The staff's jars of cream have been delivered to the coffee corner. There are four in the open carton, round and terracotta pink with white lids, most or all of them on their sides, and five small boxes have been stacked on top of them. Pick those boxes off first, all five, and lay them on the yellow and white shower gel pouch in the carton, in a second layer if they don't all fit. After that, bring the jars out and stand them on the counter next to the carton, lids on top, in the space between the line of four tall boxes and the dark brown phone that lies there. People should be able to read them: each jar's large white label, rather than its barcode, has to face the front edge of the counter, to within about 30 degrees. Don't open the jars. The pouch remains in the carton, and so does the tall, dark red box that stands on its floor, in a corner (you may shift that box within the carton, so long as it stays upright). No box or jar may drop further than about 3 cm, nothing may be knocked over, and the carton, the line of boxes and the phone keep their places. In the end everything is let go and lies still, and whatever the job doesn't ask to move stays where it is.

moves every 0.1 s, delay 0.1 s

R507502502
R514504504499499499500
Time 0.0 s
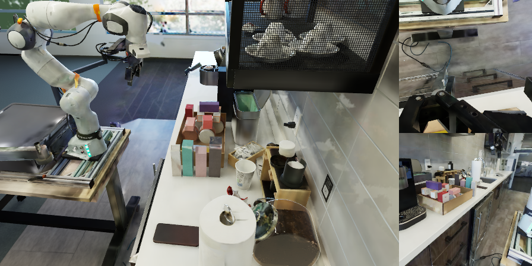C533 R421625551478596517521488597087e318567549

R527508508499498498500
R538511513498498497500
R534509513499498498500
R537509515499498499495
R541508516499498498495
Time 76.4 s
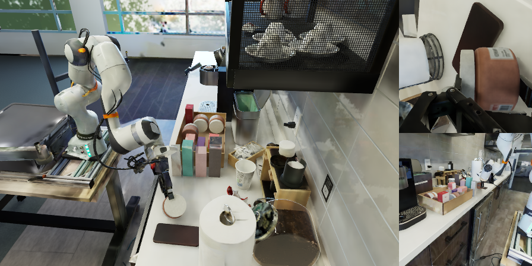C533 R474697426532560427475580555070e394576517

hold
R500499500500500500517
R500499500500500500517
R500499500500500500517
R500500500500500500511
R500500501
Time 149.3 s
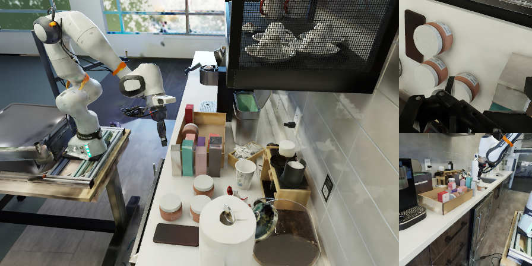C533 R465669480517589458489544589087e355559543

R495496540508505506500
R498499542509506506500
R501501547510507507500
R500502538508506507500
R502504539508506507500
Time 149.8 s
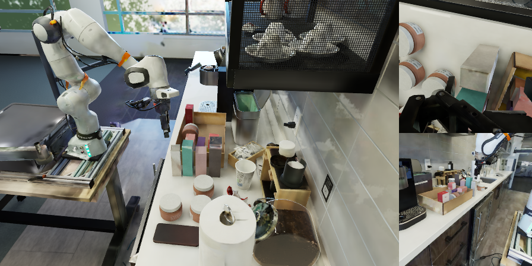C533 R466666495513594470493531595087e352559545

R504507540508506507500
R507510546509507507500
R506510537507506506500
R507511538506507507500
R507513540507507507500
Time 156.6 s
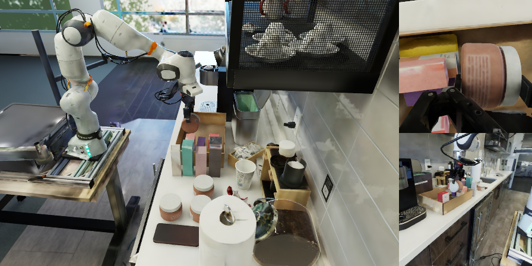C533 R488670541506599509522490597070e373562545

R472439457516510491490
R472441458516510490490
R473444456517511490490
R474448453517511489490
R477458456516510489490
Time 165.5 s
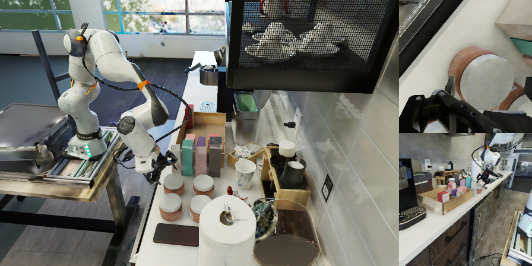C533 R468694458528593524572463559087e391571526

R494489509483502521500
R495490508484502519500
R495492504486502515500
R495494500489502512500
R494496497492502507500
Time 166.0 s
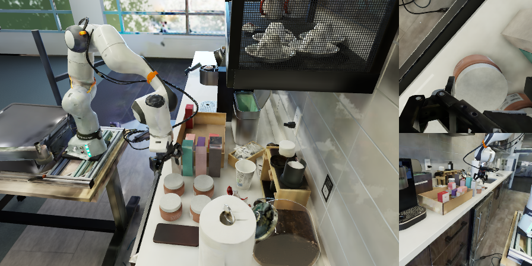C533 R468690464505600506577493563087e389568533

R494497494495502504500
R494497493496502503500
R495497493497501502500
R496497495497501502500
R496498496497501502500
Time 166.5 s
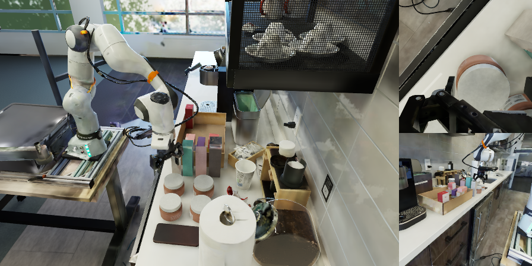C533 R468690463501600502578498562087e390568535

R498498497
R499499499
hold
hold
hold
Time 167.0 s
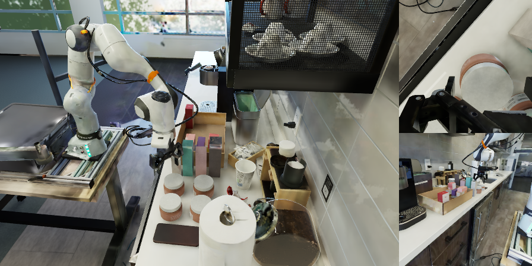C533 R467689462499600500579501562087e390568535

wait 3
R501506502
R503513504
R505525505
R507534506
R507532504
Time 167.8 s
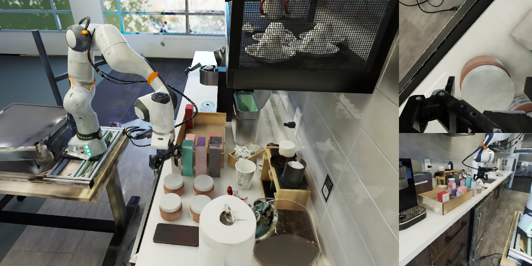C533 R467692463500600499579501561087e390569535

R509531497
R510526490
R510520488
R512513485
R514509484
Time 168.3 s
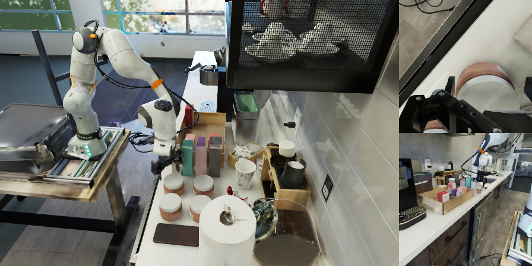C533 R468700464499600499580502561087e396572536

R515506484
R514506487
R513507488503498500500
R512508489503498500500
R512508489503498500500
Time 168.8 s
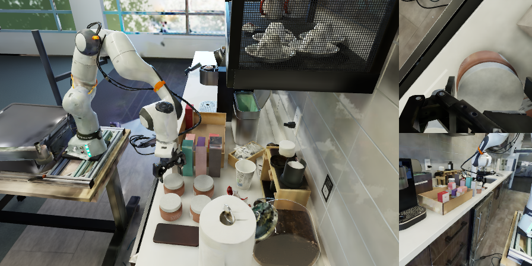C533 R470700460500600497579502561087e398573535

R511508490503499501500
R509508492504499501500
R507508495504499501500
R506508496504499501500
R506508497504498501500
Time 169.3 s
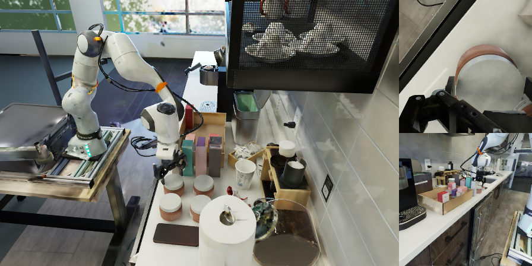C533 R472700457500600497580502561087e400575534

R505507498504498501500
R505507497
R504505498
R503503500
hold
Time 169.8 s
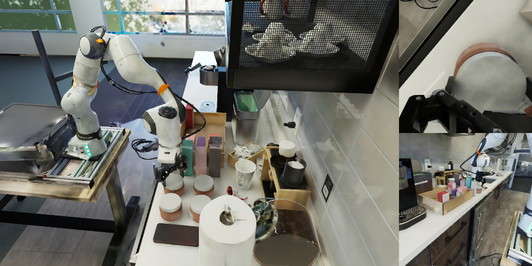C533 R473702457499600500579500562087e402577532

R500499502
R499498501
R499498501
R499498502
R499498501
R499498501
R499498502
R499498501
R499498501
R499498501
R499498502
R498499502
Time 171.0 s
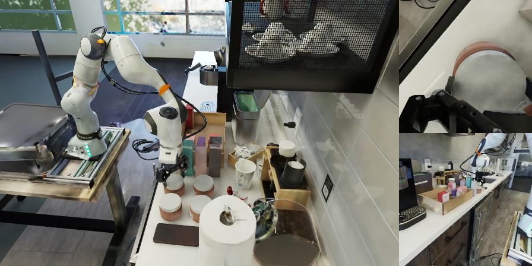C533 R474702456499600500578500562087e403577532

R498500502
R498501501
R498501501
R498501501
hold
hold
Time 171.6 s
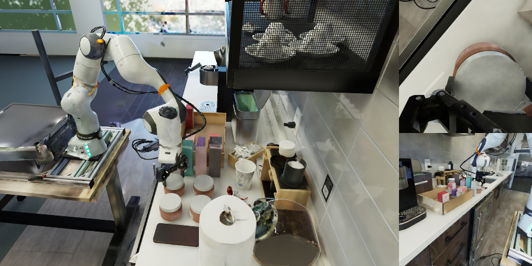C533 R473702457499600501579500562087e403577532

hold
hold
hold
R500500500499500500460
R500499500499500500460
R500499500499500500460
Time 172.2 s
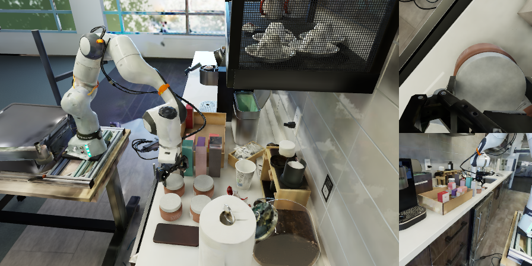C533 R473702457500600501579500562084e402577532

R500499499499500500460
R500496499499500500460
R500493499
R500490499
R501488498
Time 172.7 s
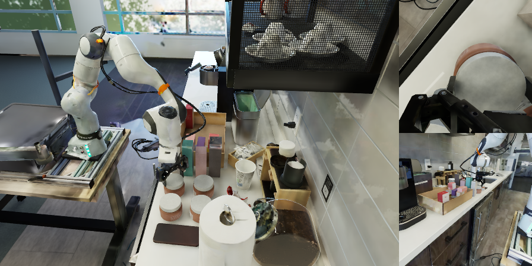C533 R473701457499600501578500562084e402577532

R500489497499496499490
R500491497499492500490
R499493498500480500490
R499495498500470500490
R500495498500458500490
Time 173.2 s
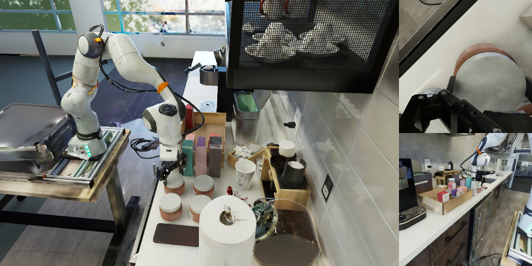C533 R473700457499600500570501571084e401576532

R500495497501449499490
R500495496501442499490
R500495495501437499490
R501495495501434499490
R501495495501433498490
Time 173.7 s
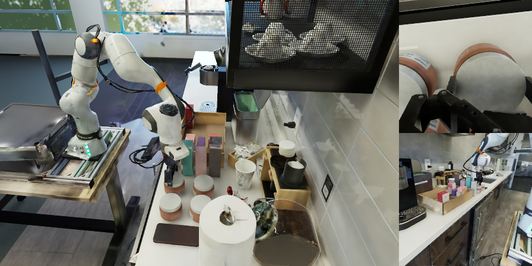C533 R473700458498600500509500600084e399575530

R502495495500435498490
R502495494500437498490
R502496494500444498490
R502496494500450498490
R502497494500463499490
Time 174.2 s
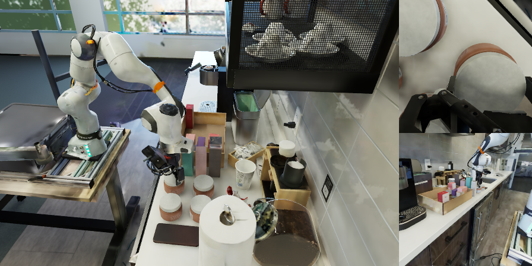C533 R473699458499600501435499576084e396574527

R502497494500472499490
R502497494500481499490
R502497493500486499490
R502498492500486498490
R502498491500484498490
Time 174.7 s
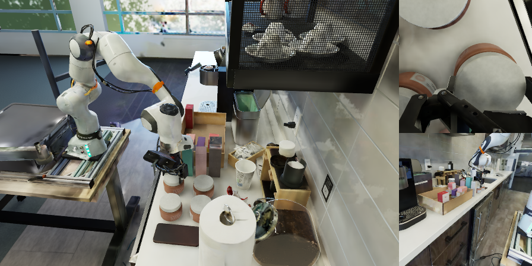C533 R473699458498600501414498551084e396574525

R503500490500482498490
R503501489499481499490
R503504490499485499490
R504506490499489499490
R504508491500493499490
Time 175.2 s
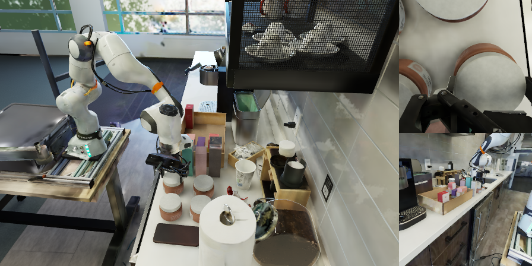C533 R473700458499600500405499532084e395574525

R504508491500496499490
R503507491
R504506491
R504505491
R504504491
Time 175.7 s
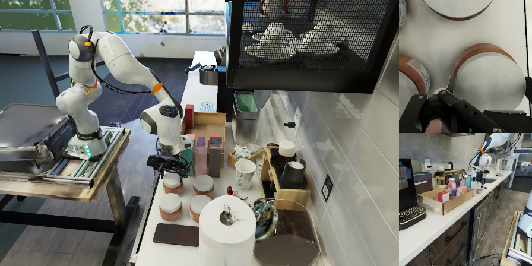C533 R472700458498600501404498528084e396574524

R504504491
R504504492
R504503494
R505501496
R504500498
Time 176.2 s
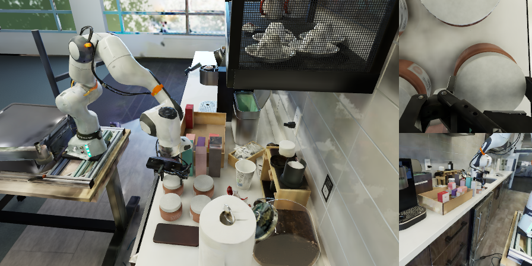C533 R473701456499600500404499528084e396575523

R503500500
hold
hold
hold
R499500502
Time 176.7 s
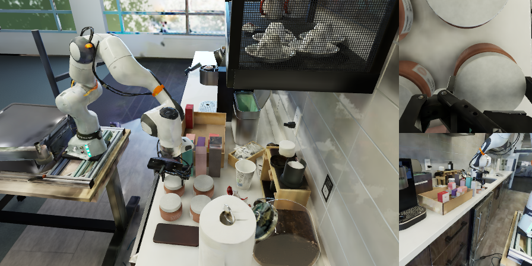C533 R474702455500600500404500527084e397575523

R499500502
R499500502
R499500501
R498500501
R498500501
R498500501
R498500501
R498500501
hold
hold
R498500501500500500514
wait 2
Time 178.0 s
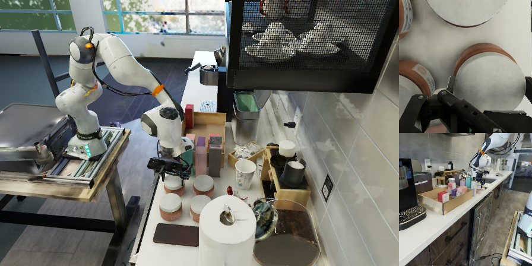C533 R474702455500600500404500528086e397575523

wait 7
R500494500
R500488500
R499482500
R498477501
R487473504
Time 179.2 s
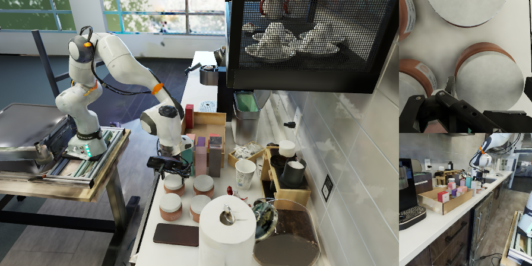C533 R474699455501600500404501528087e395574523

R477470506
R462464509
R451457512
R443451516
R439448518
